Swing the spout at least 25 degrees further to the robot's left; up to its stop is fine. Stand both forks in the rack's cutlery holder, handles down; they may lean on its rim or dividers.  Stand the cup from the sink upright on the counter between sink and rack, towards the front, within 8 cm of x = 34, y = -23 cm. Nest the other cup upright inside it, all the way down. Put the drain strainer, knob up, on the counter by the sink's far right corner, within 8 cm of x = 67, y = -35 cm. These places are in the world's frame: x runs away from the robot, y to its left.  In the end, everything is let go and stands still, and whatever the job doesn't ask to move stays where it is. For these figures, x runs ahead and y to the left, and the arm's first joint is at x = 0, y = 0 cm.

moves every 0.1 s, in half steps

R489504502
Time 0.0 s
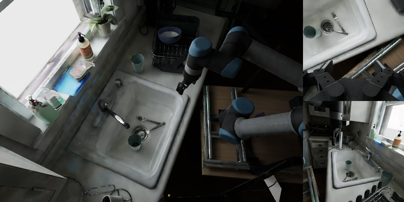C563 R545711371498600499574502567085

R458514507500498500500
R414532511500496500500
R362556512502492499500
R312588507502490499500
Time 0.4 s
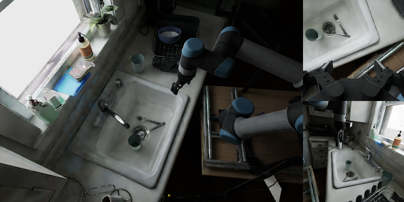C563 R536714373498600499573502568085

R275622495500488497500
R316604491500490497500
R306630476500488497500
R303654457502488499500
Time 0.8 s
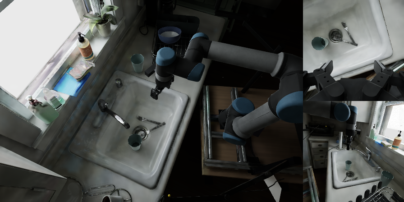C563 R512727372499600499570501572085

R345628463502490499500
R342648447502490499500
R354654439502490499500
R367652436502490499500
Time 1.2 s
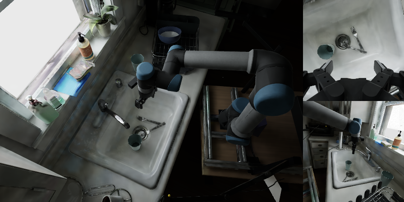C563 R492744367500600500567500575085

R393630442500492500500
R429592458
R458558473
R478532484
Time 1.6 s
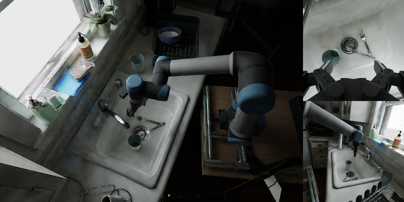C563 R482756361499600500565500576085

R491518492
R498510494
R499506496
R500504497
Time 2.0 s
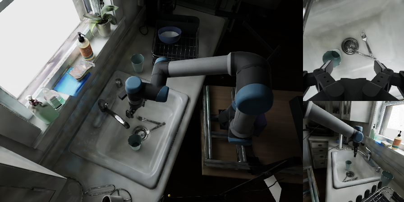C563 R481757361499600500564500576085

hold
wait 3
R496500490502504499500
R490500479502510499500
R484500469500514500500
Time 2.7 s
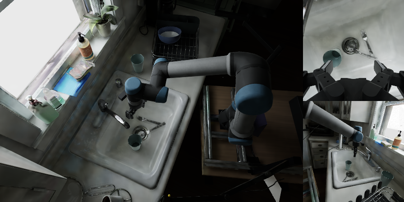C563 R481758359500600500566500575085

R478498463500516500500
R477498459500518500500
R476498457500518500500
R476498457500518500500
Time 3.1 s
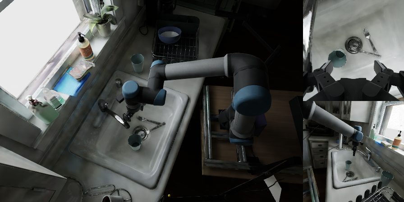C563 R478758355500600500571500571085

R478500463500516500500
R477500464500516500500
R474500464500516500500
R473500463500516500500
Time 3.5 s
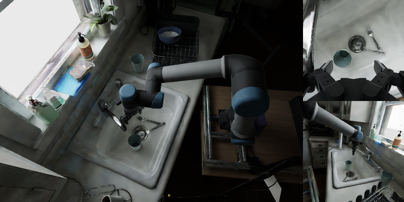C563 R475758350500600500576500566085

R470498463500518500500
R469498461500518500500
R469498461500518500500
R467500462500518500500
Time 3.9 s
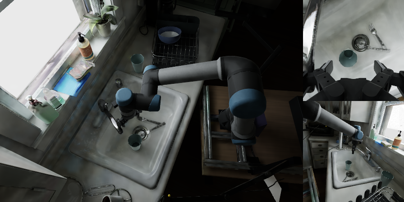C563 R472758346500600500580500560085

R471500467500516500500
R471500470500516500500
R468500470500516500500
R467498471499518498500
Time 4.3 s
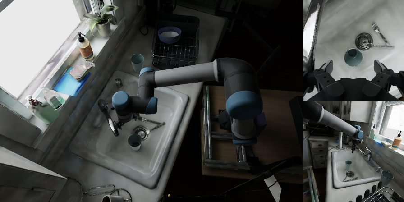C563 R468758342500600500584500554085

R464498471499518498500
R462498469500518500500
R461500470500518500500
R460500469500518500500
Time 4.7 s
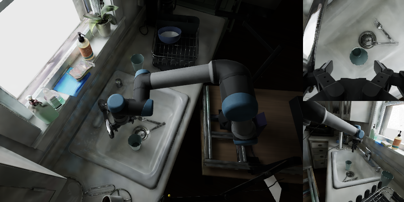C563 R463758338500600500588500548085

R466500474500516500500
R466500476500516500500
R466500479500516500500
R464500481500516500500
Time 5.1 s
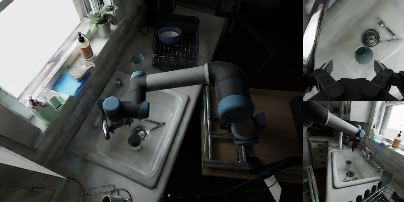C563 R459758335500600500591500541085

R464500481502514499500
R466500482502514499500
R468500485502512499500
R473500487500512500500
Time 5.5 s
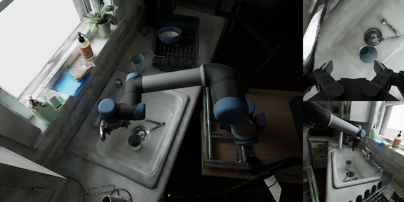C563 R455758333500600500593500536085

R474500488500512500500
R477500489500510500500
R478500490500510500500
R481498490500508500500
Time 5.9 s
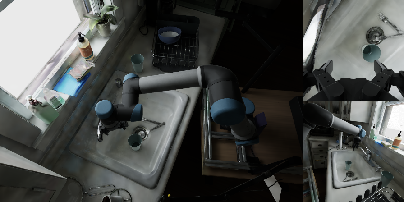C563 R452758331500600500595500532085

R483498493500506500500
R486500493
R495484497500504500460
R502470499500502500460
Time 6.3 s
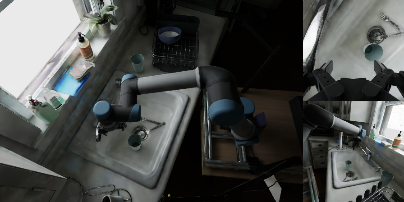C563 R451758331500600500596500530085

R503470500500502500460
R504474502
R503480500500500500460
R501484502500500500469
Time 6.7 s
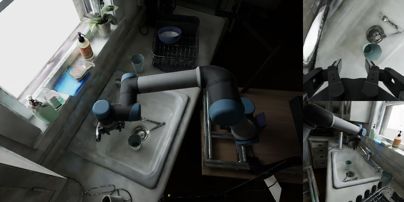C563 R451756331501600500596500529047

R501488502500500500483
R500488500500500500487
R500490500500500500491
R498492501
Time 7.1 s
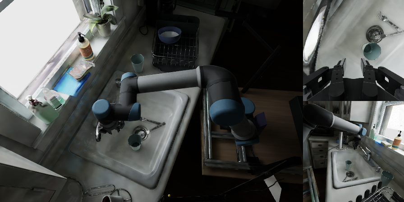C563 R451754331501600500596499529032

R498496501
hold
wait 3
R503510500500504503500
R511532498500510503500
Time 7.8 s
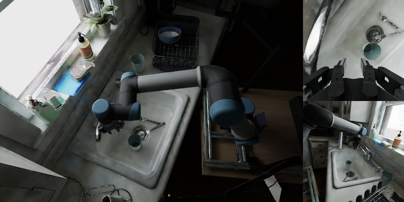C563 R451754331500600500596500529032

R523564496501520504500
R543600494501532507500
R566632490501542510500
R590656488502550511500
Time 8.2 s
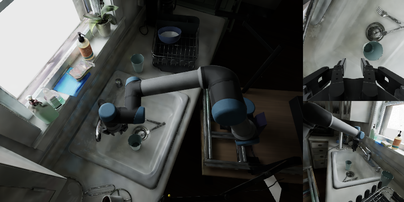C563 R455764330497600500598502518032

R613668486502556514500
R631668486500560516500
R644658488500558516500
R645640490499554514500
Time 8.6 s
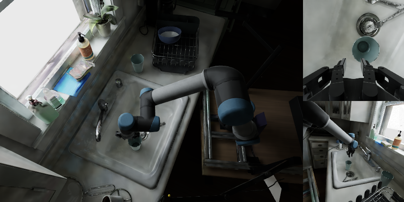C563 R469784329492600502599509494032

R634614492498546513500
R607584494498536510500
R573554495500524506500
R546530497500514503500
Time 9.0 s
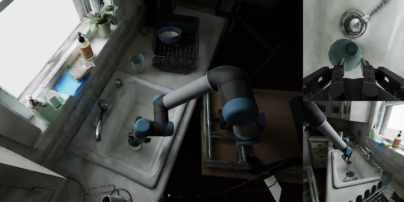C563 R482795328487599503597513478032

R526516496500506500500
R514508498
R509506498
R506504498
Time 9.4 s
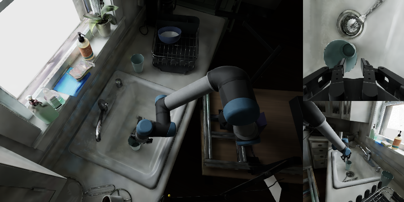C563 R484796328487599503596513476032

R504504499
hold
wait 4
R498512501
R500524503
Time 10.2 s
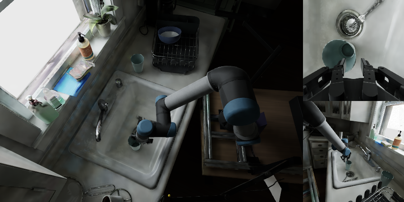C563 R484797328487599503596513476032

R500534506
R501544507
R502550509
R502552509
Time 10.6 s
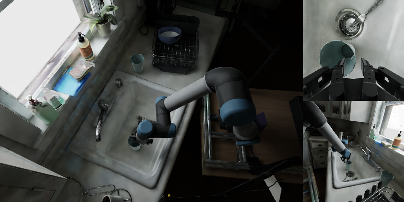C563 R484801328487599503596513476032

R502544509
R502536509
R501528507
R502520506500502500468
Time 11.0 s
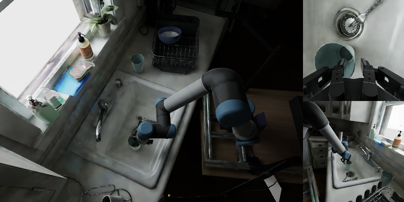C563 R485805329487599503596513476032

R501516504500502500468
R501512504500502500468
R501508504
R501508504499500498476
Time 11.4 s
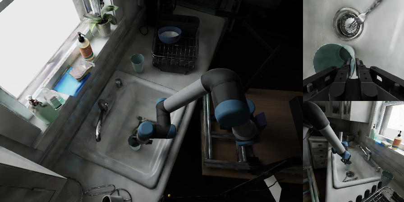C563 R485806329487599503596514476007

R501506504499500498490
R500506503
R501504502
hold
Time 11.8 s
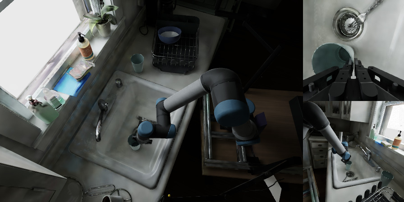C563 R484806329487599503596513476004

R501504502
R501504502
R503504500
R503504500
R503500500
R503496500
R507454508
R513412515
R535384543
R555370569
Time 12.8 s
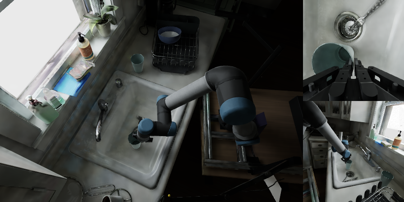C563 R486799331488599503596513476004

R573368593
R561398579
R568400587
R573400593
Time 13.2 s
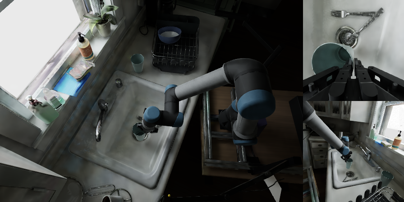C563 R494785342488599503596513476004

R582390603
R590382612
R571408587
R573406590
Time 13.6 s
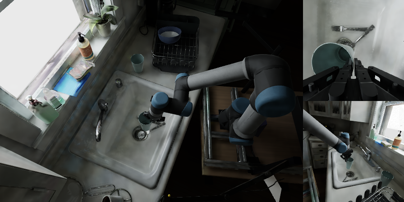C563 R504773354488599503596513476004

R576402593
R582392603
R590384612
R571408587
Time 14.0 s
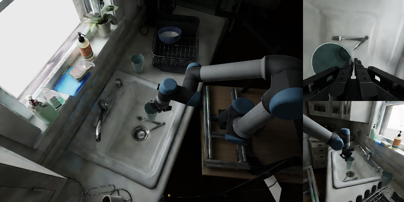C563 R513761366488599503596513476004

R573406590
R576402593
R585394603
R590384612
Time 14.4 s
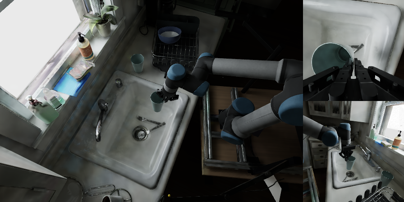C563 R522750378488599503596512476004

R571406587
R573402590
R552428563
R535448543
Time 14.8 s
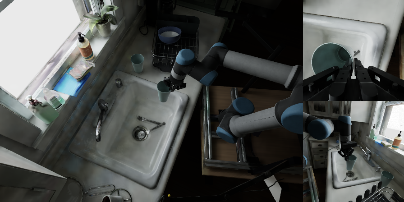C563 R530740389488599502596512476004

R521466524
R511480512
R504486505
R501490502
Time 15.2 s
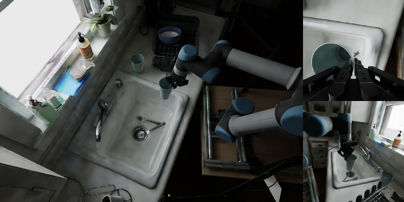C563 R532737391488599502596512476004

R500490500
R500494500
hold
hold
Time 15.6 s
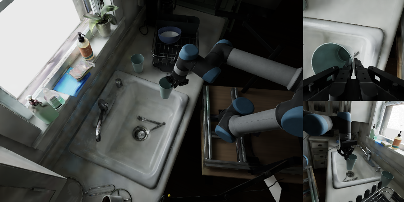C563 R533736391487599503596513476004

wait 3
R506510516500506500496
R527532559500520500496
R561562609500540500496
R599592655500558500496
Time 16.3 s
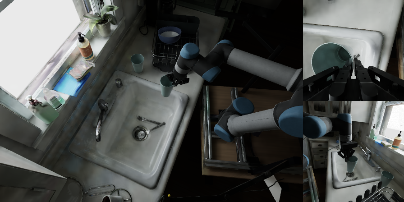C563 R535739397487599504594513469004

R630610676500570500496
R611590639500558500496
R615586622500556500496
R597568590500544500496
